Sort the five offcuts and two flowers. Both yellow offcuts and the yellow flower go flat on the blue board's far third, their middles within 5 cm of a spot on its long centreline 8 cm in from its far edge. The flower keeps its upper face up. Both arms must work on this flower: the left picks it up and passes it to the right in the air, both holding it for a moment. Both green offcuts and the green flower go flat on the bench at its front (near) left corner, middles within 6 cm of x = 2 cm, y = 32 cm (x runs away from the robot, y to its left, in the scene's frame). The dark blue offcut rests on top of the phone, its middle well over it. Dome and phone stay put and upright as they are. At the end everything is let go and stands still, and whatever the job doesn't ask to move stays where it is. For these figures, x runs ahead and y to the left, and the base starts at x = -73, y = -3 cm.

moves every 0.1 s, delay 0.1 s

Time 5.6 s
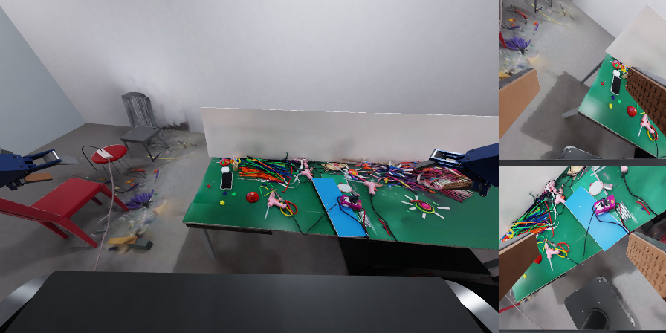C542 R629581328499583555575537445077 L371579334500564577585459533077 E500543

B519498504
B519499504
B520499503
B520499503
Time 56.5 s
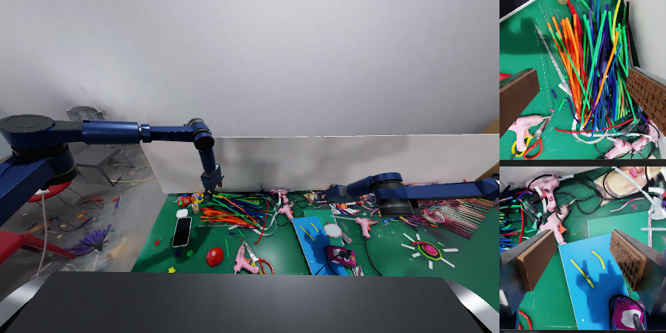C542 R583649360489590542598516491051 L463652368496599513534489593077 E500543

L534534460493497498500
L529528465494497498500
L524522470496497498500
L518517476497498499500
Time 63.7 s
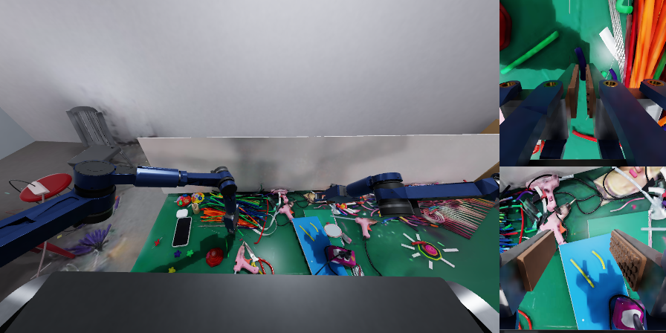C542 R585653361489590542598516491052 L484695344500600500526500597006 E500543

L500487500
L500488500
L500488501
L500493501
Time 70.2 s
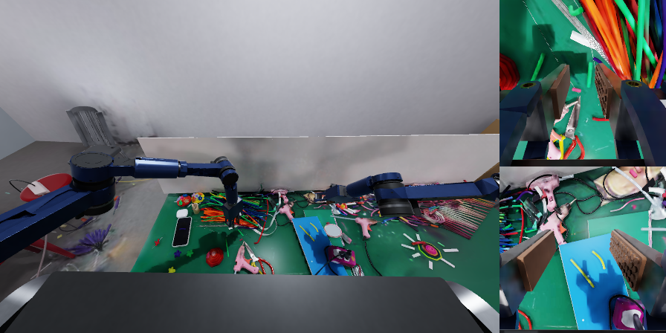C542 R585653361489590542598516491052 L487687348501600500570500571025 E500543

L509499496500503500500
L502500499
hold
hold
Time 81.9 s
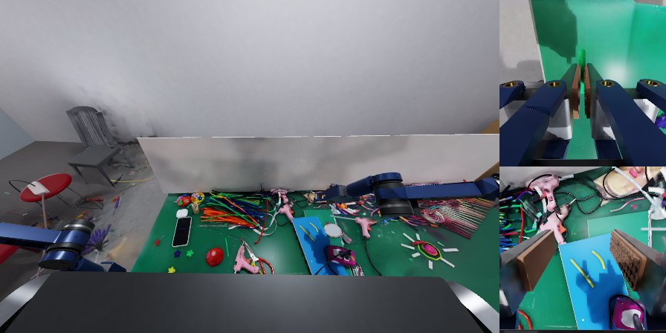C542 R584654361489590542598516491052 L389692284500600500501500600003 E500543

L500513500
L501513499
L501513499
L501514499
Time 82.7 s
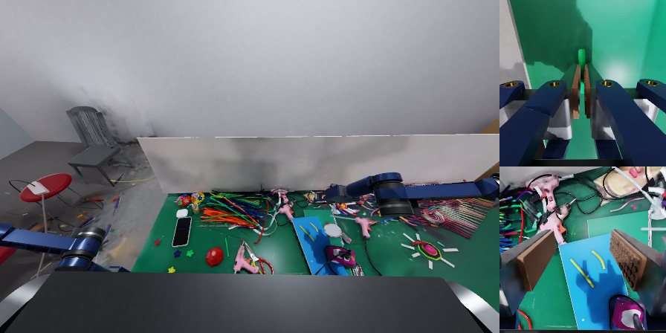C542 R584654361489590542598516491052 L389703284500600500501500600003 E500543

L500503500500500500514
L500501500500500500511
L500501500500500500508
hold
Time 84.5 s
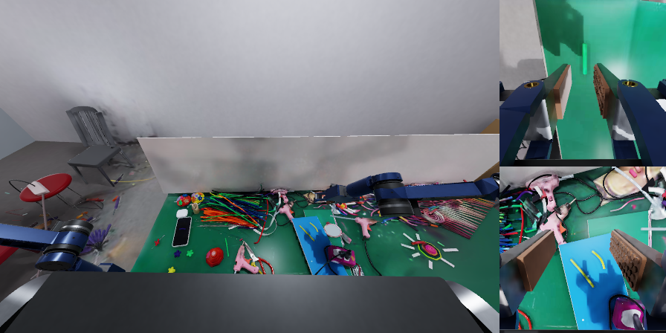C542 R584654361489590542598516491052 L390690283501600500501500600023 E500543

L500493501
hold
hold
hold
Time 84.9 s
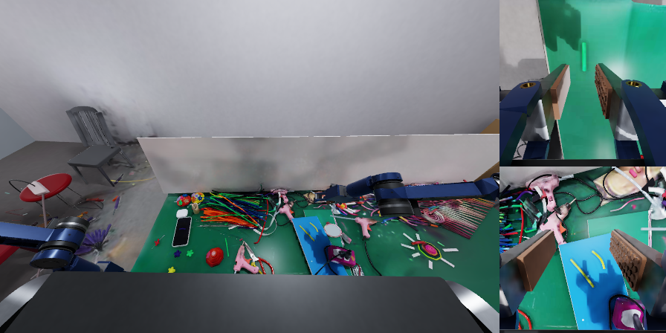C542 R584654361489590542598516491052 L390687284501600500501500600025 E500543

L501501502
L505505509500504500500
L512510519500509500500
L519513527501512499500
L528515535501515499500
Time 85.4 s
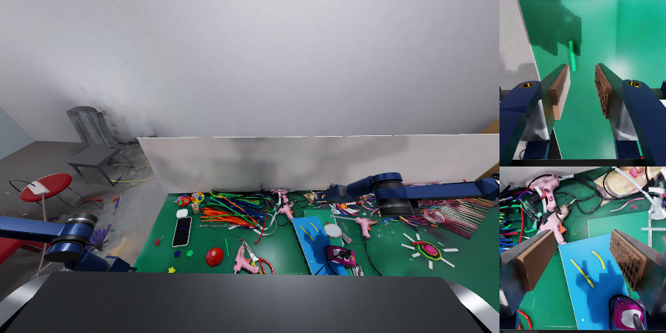C542 R584654361489590542598516491052 L392690290501600501510499599025 E500543

L536515539501517499500
L546514543501520498500
L553510545501523499500
L561506545501525499500
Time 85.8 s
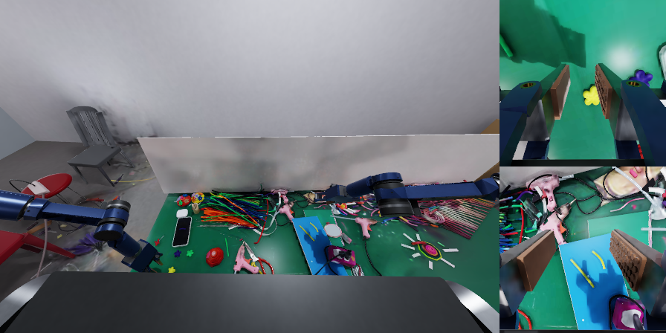C542 R584654361489590542598516491052 L408696307502600501538498592025 E500543

L568501541501526499500
L571495537501526500500
L574490530500526500500
L573486523500525500500
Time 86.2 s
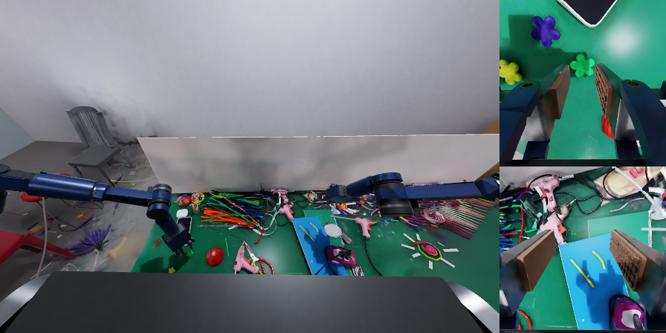C542 R584653361489590542598516491052 L436696323502600501572498570025 E500543

L568483517500524500500
L563481510500522500500
L556482503500520500500
L543484501500516501500
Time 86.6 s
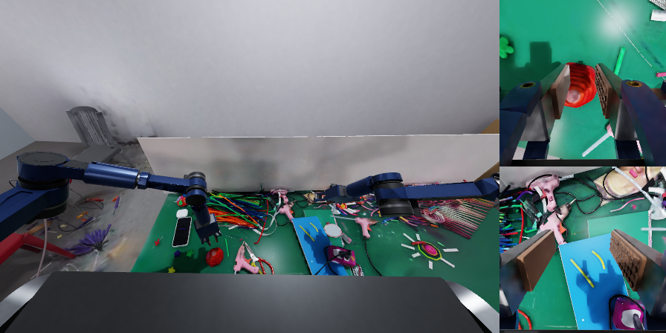C542 R584653361489590542598516491052 L466688329501600500593499537025 E500543

L531488499500511501500
L519493499500507500500
L507497499
hold
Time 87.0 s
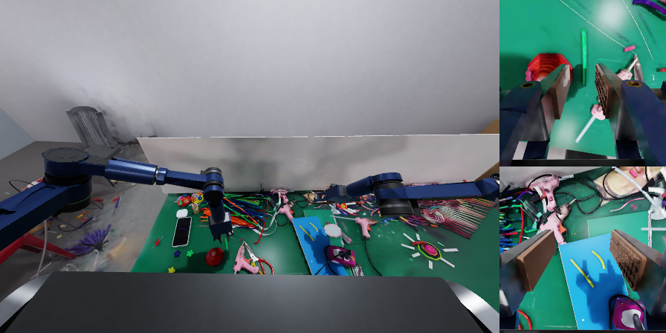C542 R584653361489590542598516491052 L475684329500600500597499526025 E500543

hold
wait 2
L500506500
L500512501
L500514500
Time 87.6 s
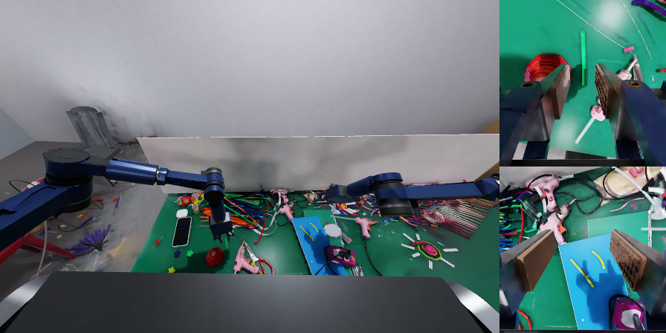C542 R584653361489590542598516491052 L475685329500600501597499526025 E500543

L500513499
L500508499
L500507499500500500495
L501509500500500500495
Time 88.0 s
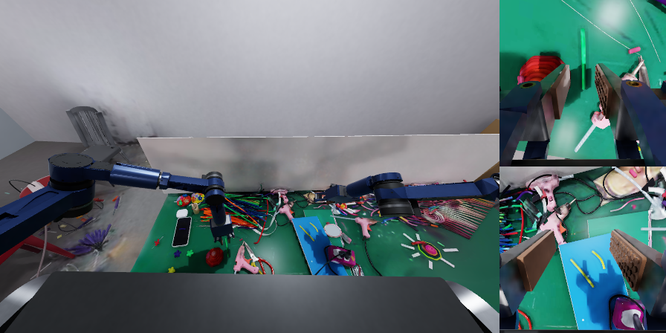C542 R584653361489590542598516491052 L475690329500600500597499526025 E500543

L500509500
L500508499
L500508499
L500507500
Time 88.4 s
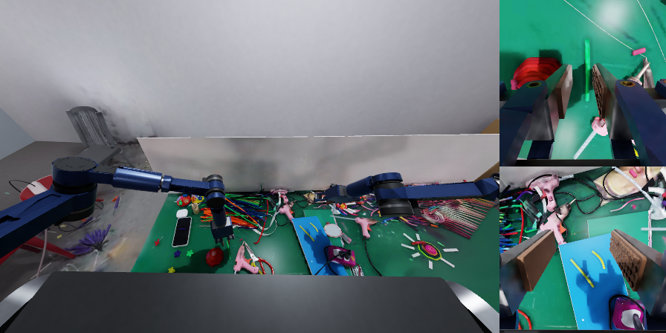C542 R584653361489590542598516491052 L475693329500600500597500526020 E500543

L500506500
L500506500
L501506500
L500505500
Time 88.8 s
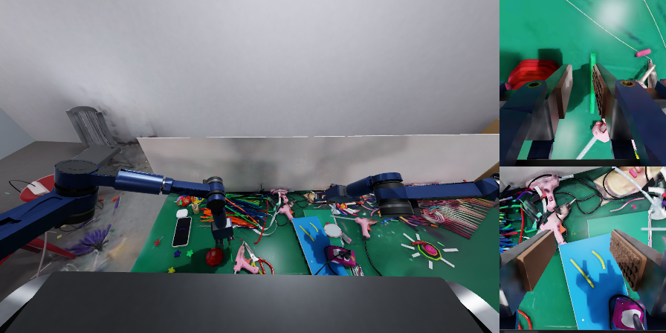C542 R584653361489590542598516491052 L475696329500600500597500526020 E500543

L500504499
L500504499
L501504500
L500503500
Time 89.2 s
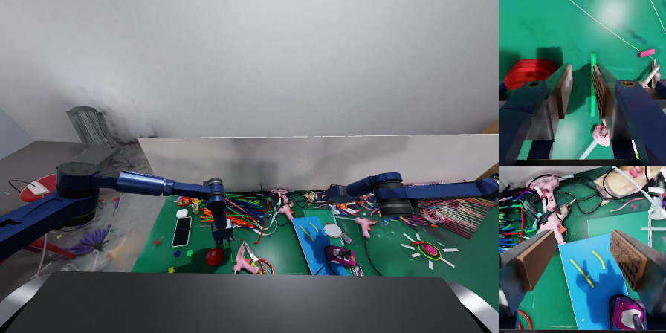C542 R584653361489590542598516491052 L475698329500600500597500526020 E500543

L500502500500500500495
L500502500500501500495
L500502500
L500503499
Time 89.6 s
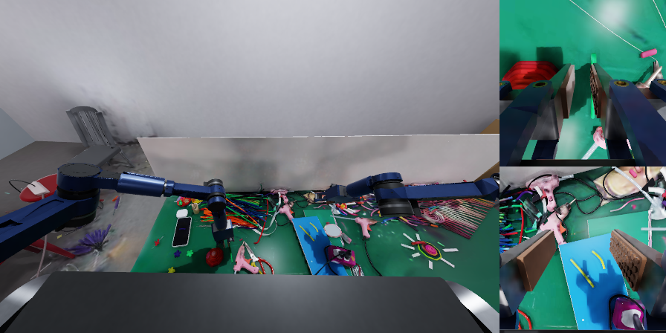C542 R584653361489590542598516491052 L475699329500600500597500525015 E500543

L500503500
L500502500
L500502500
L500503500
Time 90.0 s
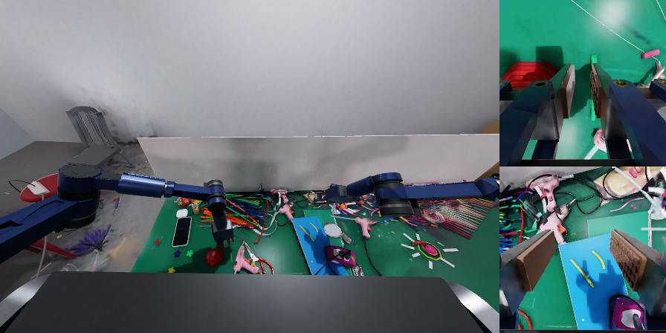C542 R584653361489590542598516491052 L475700329500600500597500525015 E500543

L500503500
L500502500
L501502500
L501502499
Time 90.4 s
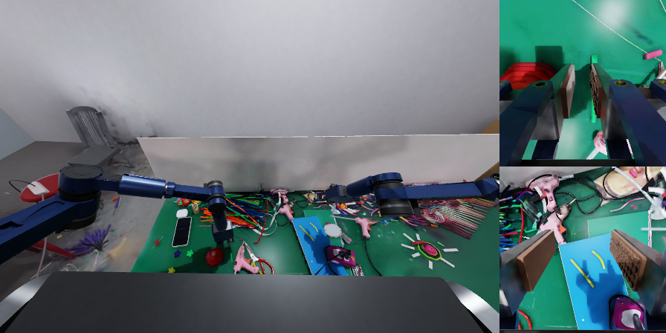C542 R584653361489590542598516491052 L475701329500600500597500525015 E500543

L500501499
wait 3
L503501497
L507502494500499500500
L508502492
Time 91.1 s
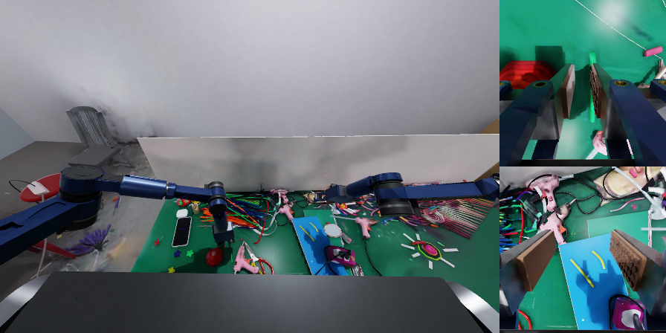C542 R584653361489590542598516491052 L476701329501600501597499525015 E500543

L508501492
L507503492500499500505
L507504493500499500505
L504504496
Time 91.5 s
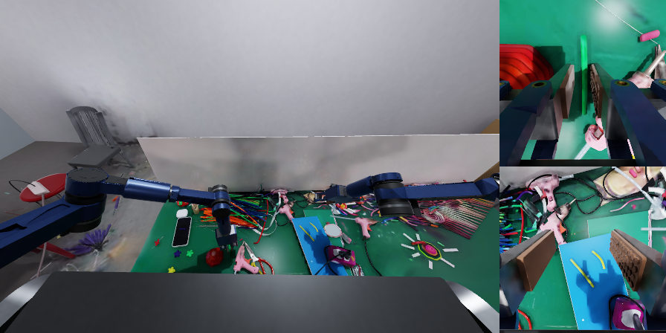C542 R584653361489590542598516491052 L480703325501600501596499526017 E500543

L501504499
L499504500
L500504500
L500503500500500500481
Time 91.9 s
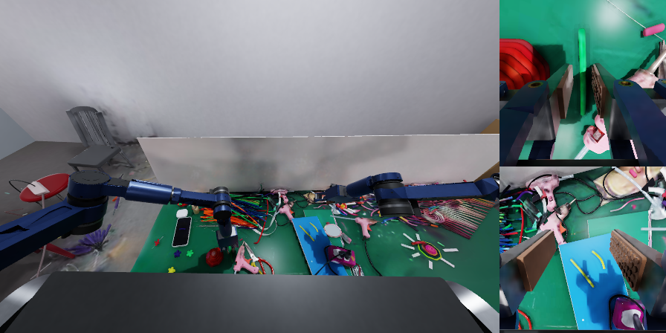C542 R584653361489590542598516491052 L480704325500600500596500527019 E500543

L500501500500500500481
L500500500500500500492
hold
hold
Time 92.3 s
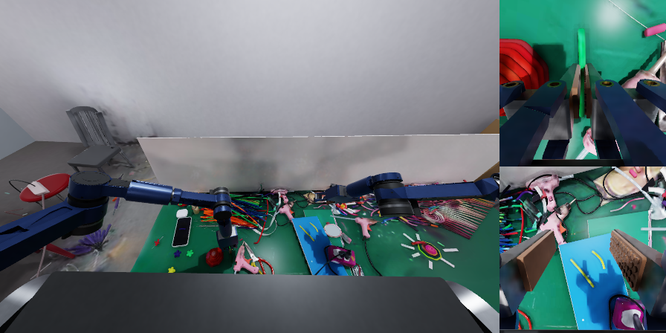C542 R584653361489590542598516491052 L480705325500600500596500527003 E500543

hold
L500494499
L500489500
L500487501
L500486501
L500486501
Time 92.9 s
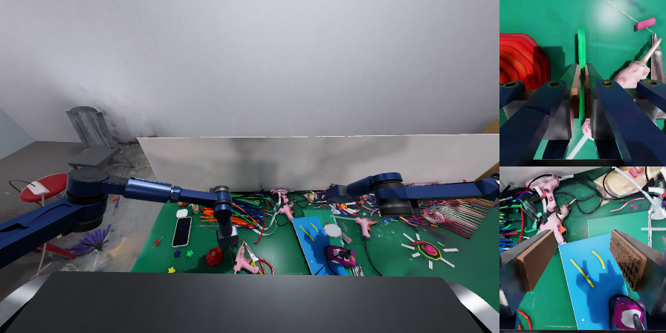C542 R584653361489590542598516491052 L481700323501600500597499526003 E500543

L500487500
L500487500
L500487501
L500487501
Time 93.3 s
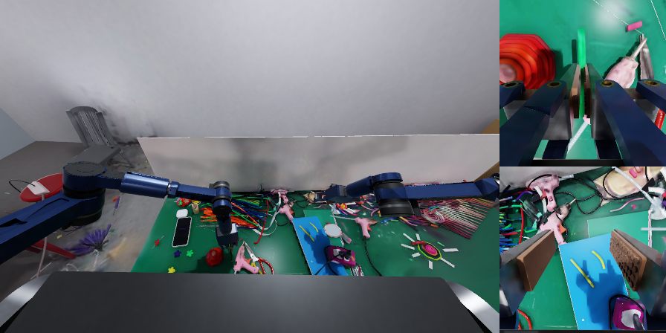C542 R584653361489590542598516491052 L481695323501600500597499526003 E500543

L500486501
L500486501
L500487501
L500487501
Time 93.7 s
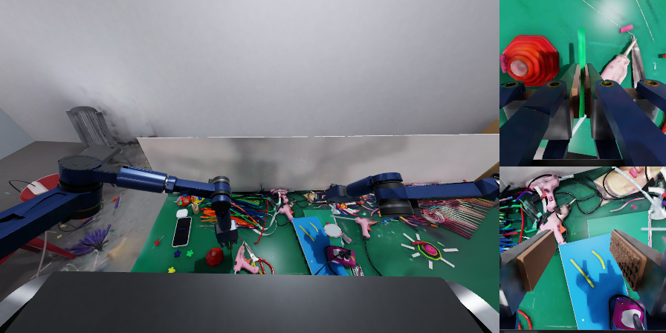C542 R584653361489590542598516491052 L481689324501600500597499526003 E500543

L500487500
L500487500
L500486501
L500486501
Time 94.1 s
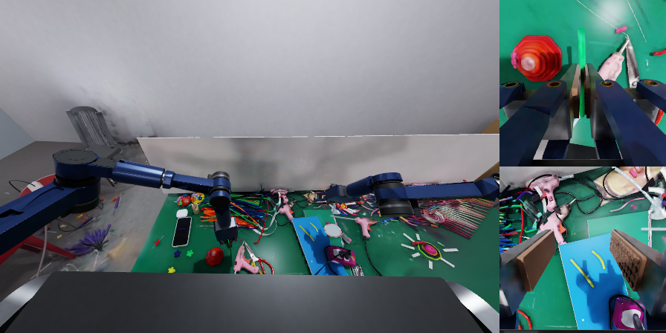C542 R584653361489590542598516491052 L481683323501600500597499526003 E500543

L500487501
L500493501
L500498500
hold
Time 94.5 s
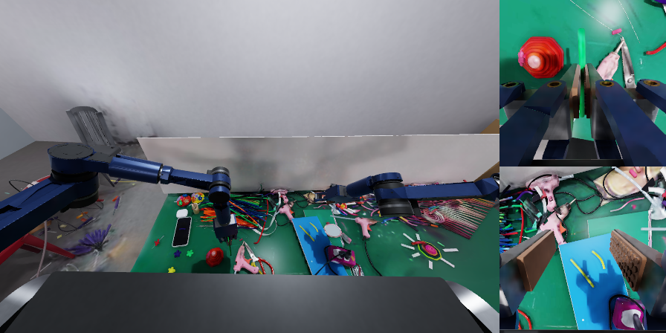C542 R584653361489590542598516491052 L481679324501600500597499526003 E500543

hold
hold
L497501501500498500498
L488505503499494499498
L475511506499489498498
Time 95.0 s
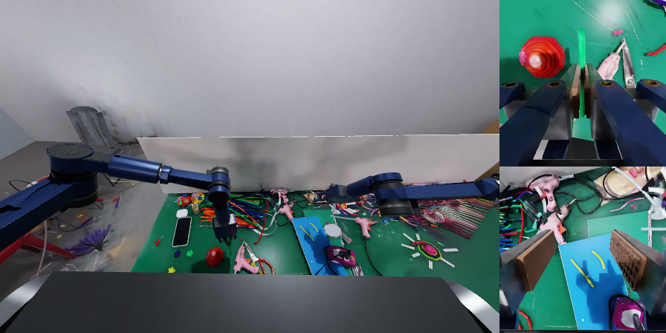C542 R584653361489590542598516491052 L479679324501600500596499528003 E500543

L462515507499484499498
L451518505499480499498
L441520501499477498498
L432520496499475499498
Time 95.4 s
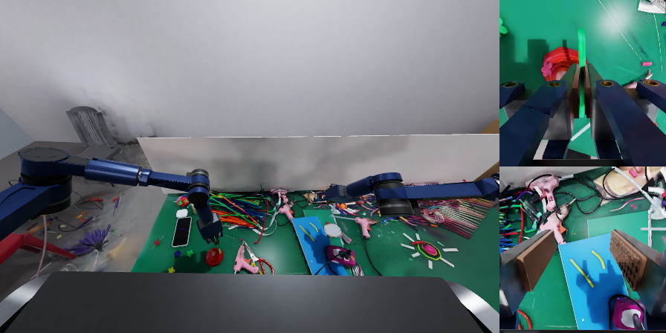C542 R585653361489590542598516491052 L460687327505600499582496557003 E500543

L425518493499473500498
L421515486499472500498
L421511477499472501498
L421507473499473502498
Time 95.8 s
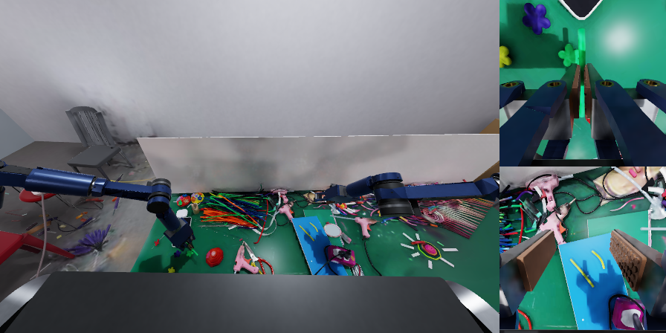C542 R584654361489590542598516491052 L432693322506600500556497583003 E500543

L426502469499474502498
L434497465499476502498
L441493468499479503498
L452492469499483503498
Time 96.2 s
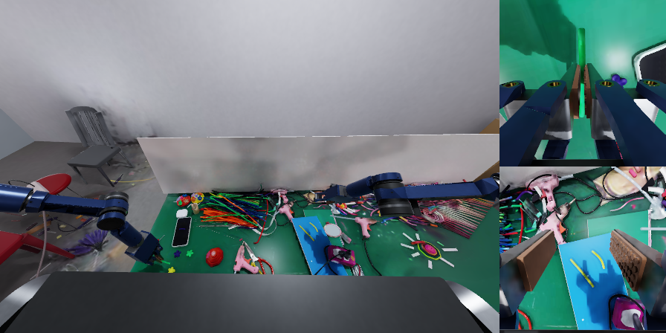C542 R584654361489590542598516491052 L403693309504600500521499598003 E500543

L463492474500486502498
L474493480500490502498
L485495488499495502498
L495498496
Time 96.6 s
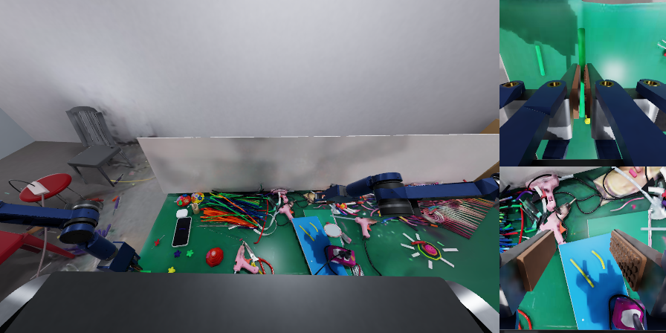C542 R584654361489590542598516491052 L389690300501600500502500600003 E500543

hold
hold
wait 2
L500506500
L500512500
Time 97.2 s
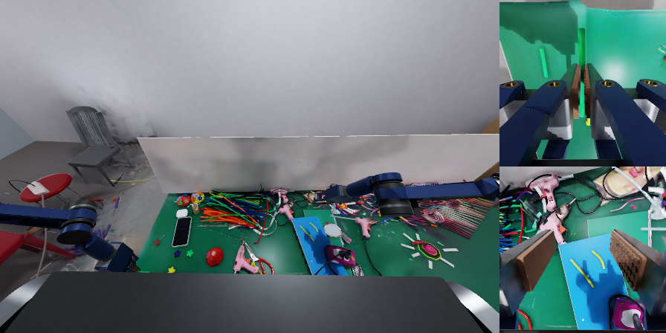C542 R584654361489590542598516491052 L388690299500600500501500600003 E500543

L500513499
L501513499
L501513499
L501513499
